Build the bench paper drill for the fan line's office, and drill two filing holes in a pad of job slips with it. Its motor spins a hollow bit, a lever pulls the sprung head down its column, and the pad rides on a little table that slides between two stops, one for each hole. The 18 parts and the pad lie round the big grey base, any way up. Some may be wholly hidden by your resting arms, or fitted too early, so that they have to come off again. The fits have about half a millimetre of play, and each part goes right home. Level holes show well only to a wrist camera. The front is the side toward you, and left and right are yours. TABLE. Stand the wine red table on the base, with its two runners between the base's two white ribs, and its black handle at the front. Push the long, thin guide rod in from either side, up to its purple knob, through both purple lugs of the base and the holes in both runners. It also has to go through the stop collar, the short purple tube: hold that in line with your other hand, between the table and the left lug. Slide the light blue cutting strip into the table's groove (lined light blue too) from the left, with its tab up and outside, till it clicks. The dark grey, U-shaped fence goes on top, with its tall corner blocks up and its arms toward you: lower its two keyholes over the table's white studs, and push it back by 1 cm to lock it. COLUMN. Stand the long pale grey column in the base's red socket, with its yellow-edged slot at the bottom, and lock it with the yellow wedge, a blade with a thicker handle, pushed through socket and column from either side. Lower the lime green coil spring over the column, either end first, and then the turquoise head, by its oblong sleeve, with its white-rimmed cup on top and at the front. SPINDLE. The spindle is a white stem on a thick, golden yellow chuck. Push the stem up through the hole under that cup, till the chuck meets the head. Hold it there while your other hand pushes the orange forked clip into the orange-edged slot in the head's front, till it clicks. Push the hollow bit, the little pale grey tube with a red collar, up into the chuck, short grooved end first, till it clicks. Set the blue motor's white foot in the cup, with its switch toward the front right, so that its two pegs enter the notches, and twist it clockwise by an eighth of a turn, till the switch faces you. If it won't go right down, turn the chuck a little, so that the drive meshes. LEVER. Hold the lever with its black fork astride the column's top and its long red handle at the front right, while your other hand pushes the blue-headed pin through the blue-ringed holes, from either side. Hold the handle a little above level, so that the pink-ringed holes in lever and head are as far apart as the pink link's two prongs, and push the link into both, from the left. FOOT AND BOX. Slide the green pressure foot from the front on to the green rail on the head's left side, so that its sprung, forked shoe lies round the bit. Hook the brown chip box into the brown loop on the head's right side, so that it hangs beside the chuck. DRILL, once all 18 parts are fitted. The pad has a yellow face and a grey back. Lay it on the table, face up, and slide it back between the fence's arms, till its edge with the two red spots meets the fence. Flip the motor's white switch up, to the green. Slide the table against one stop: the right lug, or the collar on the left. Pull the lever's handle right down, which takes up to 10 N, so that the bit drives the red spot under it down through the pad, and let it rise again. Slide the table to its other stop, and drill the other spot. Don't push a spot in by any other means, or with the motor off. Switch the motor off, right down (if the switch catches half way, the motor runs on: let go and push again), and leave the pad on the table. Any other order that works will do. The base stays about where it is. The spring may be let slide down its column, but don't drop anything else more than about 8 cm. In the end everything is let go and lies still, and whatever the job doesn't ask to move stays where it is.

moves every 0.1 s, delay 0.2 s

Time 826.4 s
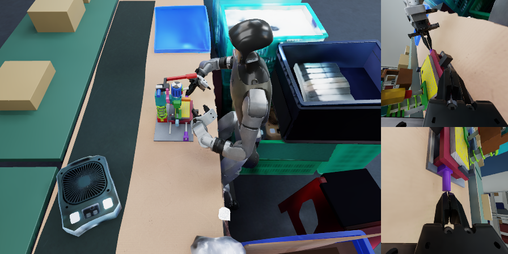C553 R493728474444550434434425500000e559693500 L505724441492549587553576463000e545702376

hold
hold
hold
hold
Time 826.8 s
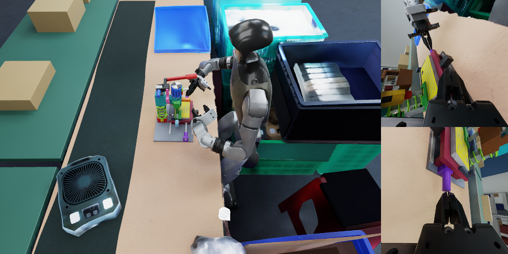C553 R493728474444550434434425500000e559693500 L505724441492549587553576463000e545702376

hold
hold
R500500504
R500500507
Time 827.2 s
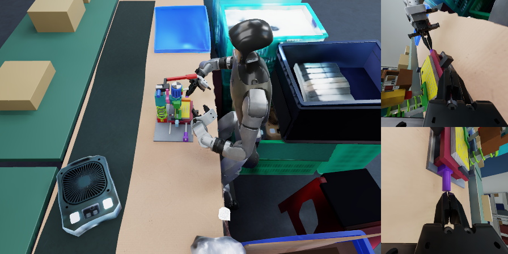C553 R493728474444550434434425500000e558693500 L505724441492549587553576463000e545702376

R499500510
R499500512
R498500513501502499500
R498500515501503499500
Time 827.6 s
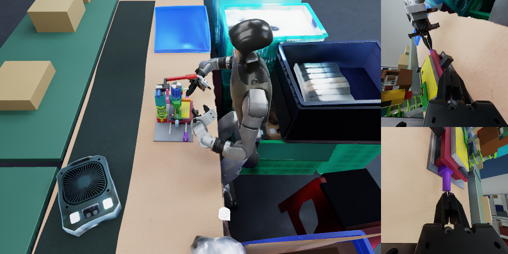C553 R494728474445548432435424499000e558692500 L505724441492549587553576463000e545702376

R498500515502503499500
R498500513501504499500
R497499511501504499500
R496499510501504499500
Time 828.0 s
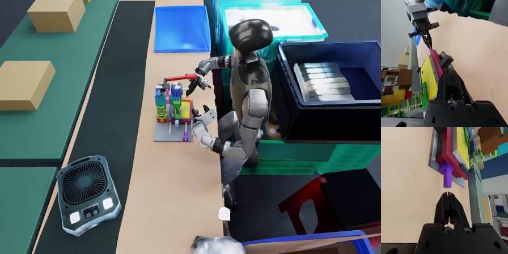C553 R494728476446549432434425498000e557692501 L505724441492549587553576463000e545702376

R497500509501503499500
R497500509502503499500
R498500509502503499500
R498500507501503499500
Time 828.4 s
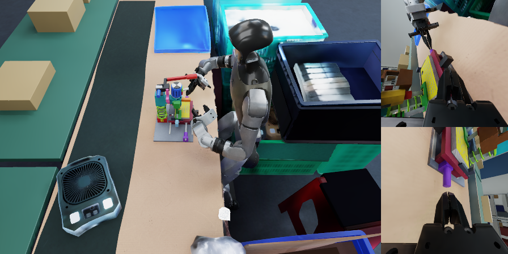C553 R494728477445549432434425499000e557692501 L505724441492549587553576463000e545702376

R498499504
R499499503
hold
hold
